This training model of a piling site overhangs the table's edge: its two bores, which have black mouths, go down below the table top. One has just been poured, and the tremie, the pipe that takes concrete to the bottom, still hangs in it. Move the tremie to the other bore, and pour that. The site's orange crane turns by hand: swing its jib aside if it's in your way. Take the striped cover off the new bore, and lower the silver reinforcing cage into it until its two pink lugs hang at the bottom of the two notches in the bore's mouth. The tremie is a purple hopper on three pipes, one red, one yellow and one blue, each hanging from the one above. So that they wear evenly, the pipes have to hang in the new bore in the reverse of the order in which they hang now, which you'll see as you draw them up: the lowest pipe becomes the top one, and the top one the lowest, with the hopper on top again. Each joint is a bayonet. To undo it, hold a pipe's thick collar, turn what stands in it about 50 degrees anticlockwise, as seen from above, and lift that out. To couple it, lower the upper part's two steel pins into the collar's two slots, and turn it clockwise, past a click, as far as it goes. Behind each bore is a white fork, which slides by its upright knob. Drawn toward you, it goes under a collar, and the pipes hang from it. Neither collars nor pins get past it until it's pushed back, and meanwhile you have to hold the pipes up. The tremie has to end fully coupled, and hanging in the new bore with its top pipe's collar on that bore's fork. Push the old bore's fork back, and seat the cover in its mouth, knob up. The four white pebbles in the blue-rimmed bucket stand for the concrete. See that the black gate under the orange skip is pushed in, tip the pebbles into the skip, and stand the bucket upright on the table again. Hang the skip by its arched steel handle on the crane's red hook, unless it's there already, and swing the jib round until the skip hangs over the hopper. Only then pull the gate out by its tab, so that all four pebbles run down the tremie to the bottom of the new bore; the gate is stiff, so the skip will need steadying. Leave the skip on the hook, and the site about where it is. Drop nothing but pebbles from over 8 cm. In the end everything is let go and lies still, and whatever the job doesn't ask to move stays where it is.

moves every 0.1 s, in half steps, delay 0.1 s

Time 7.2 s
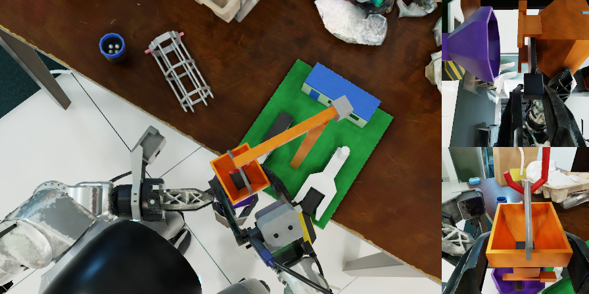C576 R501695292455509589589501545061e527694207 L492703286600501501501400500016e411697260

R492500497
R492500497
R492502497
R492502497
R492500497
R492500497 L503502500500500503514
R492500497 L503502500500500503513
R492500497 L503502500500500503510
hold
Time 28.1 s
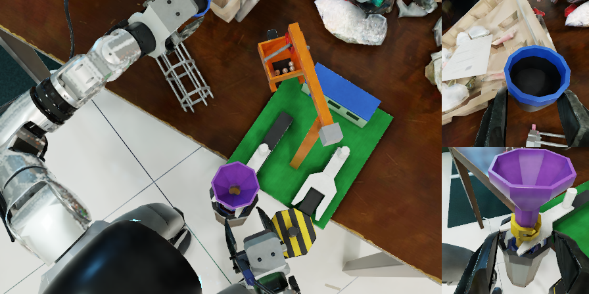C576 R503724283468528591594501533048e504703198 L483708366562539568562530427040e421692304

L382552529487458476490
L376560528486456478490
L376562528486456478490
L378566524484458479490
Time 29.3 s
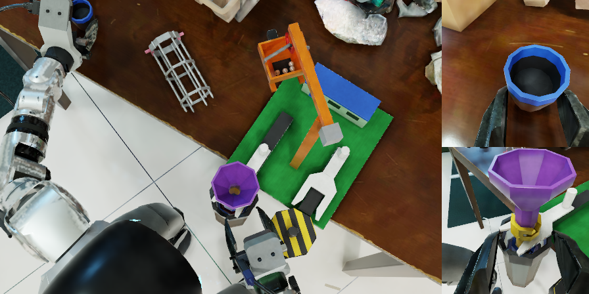C576 R503724283468528591594501533048e504703198 L433740377521544587597497478040e421701293

L503516495
L503510492
L503510492
L503510492
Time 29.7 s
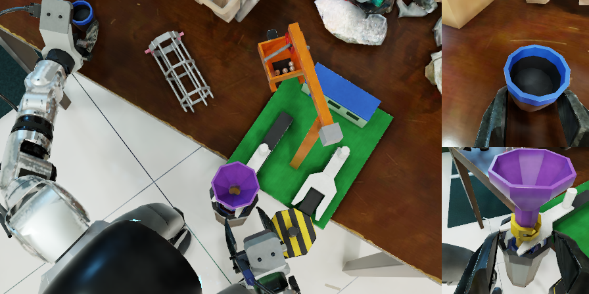C576 R503724283468528591594501533048e504703198 L432741377522542588597497478040e422702295

L503510492
L503510492
L503510492
L503510492
L503510492
L502510493
L502510493
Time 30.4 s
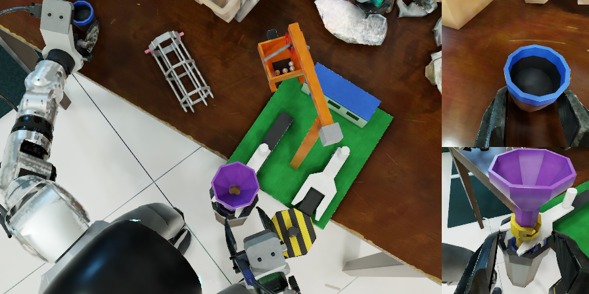C576 R503724283468528591594501533048e504703198 L433741377522542588597498477040e422702294

L502510493
L502508493497500500527
L500508494497500500527
L500508494497500500523
L500494503502500499505
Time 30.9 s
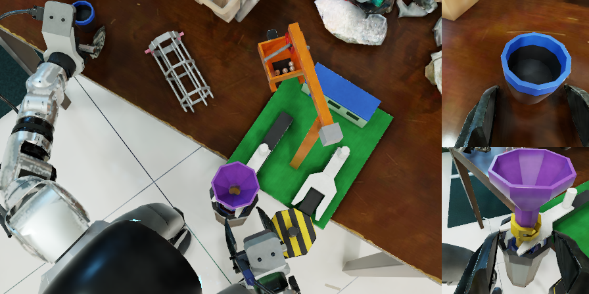C576 R503724283468528591594501533048e504703198 L433743376522545587597497476063e422702294

L500494503
L500494503
L500492503
L500492503
L500492503
L494462484
L488432465
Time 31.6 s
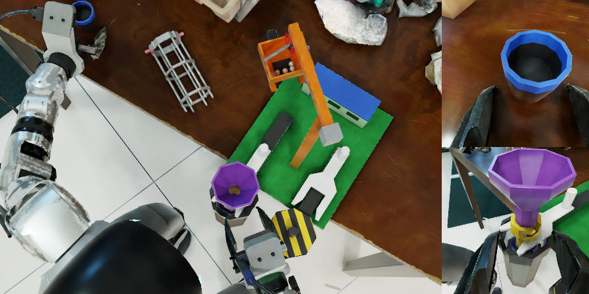C576 R503724283468528591594501533048e504703198 L432743375522546586597498476065e421702293

L517398440507514496500
L547384430509530492500
L591400421511554491500
L622424421511570491500
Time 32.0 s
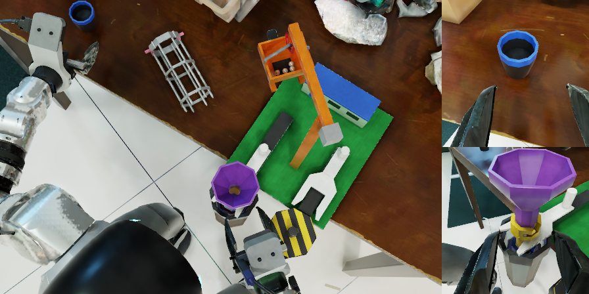C576 R503724283468528591594501533048e504703198 L434732363531546583594498466065e411698282

L636444416511580491471
L637454410509584492471
L633466409508584493482
L630474406508584493500
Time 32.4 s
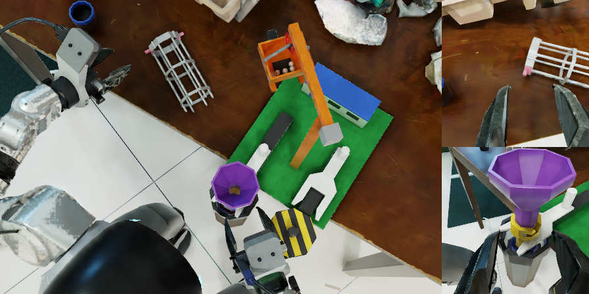C576 R503724283468528591594501533048e504703198 L456723348568541561569495427038e407694279

L626494404506582495500
L626504404508582493500
L623520401506582495500
L618528400506582498500
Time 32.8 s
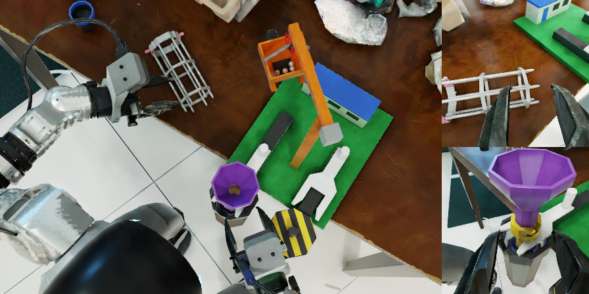C576 R503724283468528591594501533048e504703198 L479722332591536522525496403037e410695287

L612528406506576498500
L604532409504570499500
L581530432500546500500
L560528456500526500500
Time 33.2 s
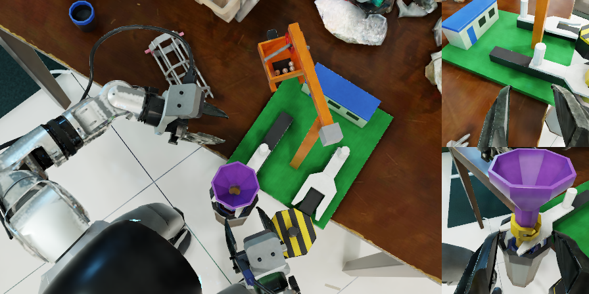C576 R503724283468528591594501533048e504703198 L499726316592535482481500402037e421700296

L530516479500508500500
L516502491
L507492499
L507490502
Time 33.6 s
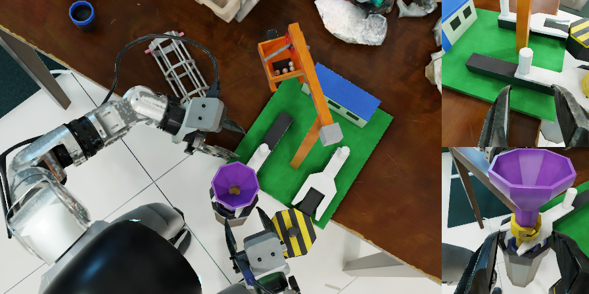C576 R503724283468528591594501533048e504703198 L504730312590536475473498404037e427702298

L506488500
L506488500
L507488502
L507488502
L506488500
L506488500
L507488502
L507488502
L506490500
L507488502
L507488502
L506488500
L507488502
L507488502
L506488500
L507488502
L507488502
L506490500
L507488502
L507488502
L507488502
L507488502
L506490500
L506490500
L504490502
L504492502
L504492502
L504492502
L504492502
L504492502
L504492502
L504492502
L503494500
L503494500
L502496499
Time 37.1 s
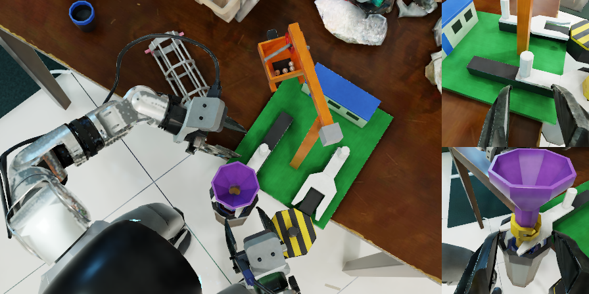C576 R503724283468528591594501533048e504704199 L505730312590536475473499404037e428702298

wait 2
R496506520498504501500 L526508496
R490512538498508501500 L552516489
R485518547498508501500 L556526486
R484522546497508500500 L542532487500500506500
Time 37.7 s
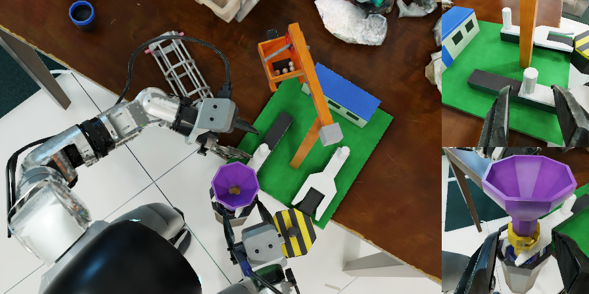C576 R502725287470526592595501530048e504706201 L511729311591533475473500404037e431704298

R487520537497506500500 L520524493500500506500
R489516530497506500500 L507516496
R493514517 L500510497503502503486
R495508507 L500506497501502502486
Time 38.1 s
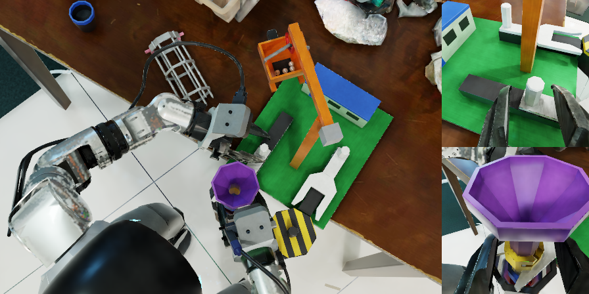C576 R500727293474527593596502526048e502709207 L515732310591534475474499403034e436705298

R497504503 L500504497501502502492
L500504497
L500502497
L500502497
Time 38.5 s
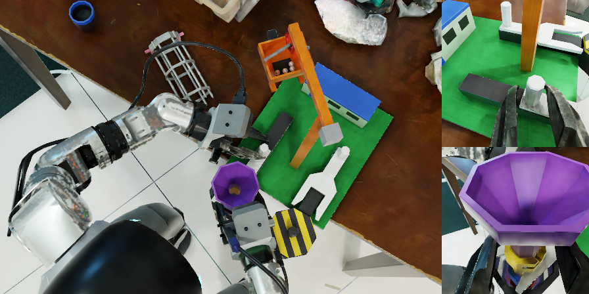C576 R500728294475528593597502526048e502709207 L515733310591534475474499403023e436705298

R498500501500498500460 L500502497
R498500501499498498460 L500502497
R500500500500500500466 L500502497
R500500500500500500473 L500502497
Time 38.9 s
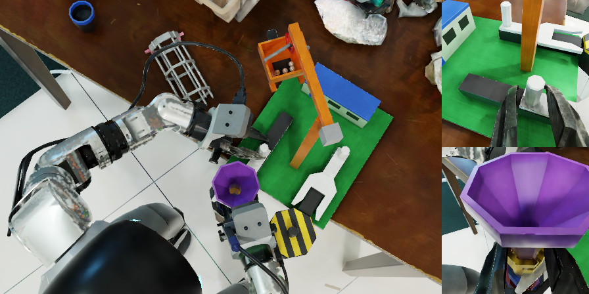C576 R500728294474528593597502526028e502710207 L515733310590534475474499404023e436705298

R499500498500500500473
R499500498500500500473
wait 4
R500496500
R500490500
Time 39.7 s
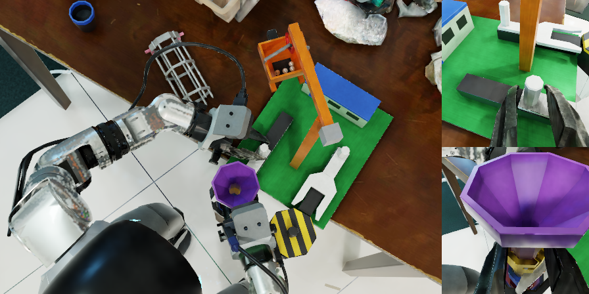C576 R500728294475528593597502526028e502710207 L515733310590535475473499404023e436705298

R500490500 L510500515508494501500
R500492500 L521500530517488498500
R501494502 L531502548524482497500
R503494503 L534502558529478496500
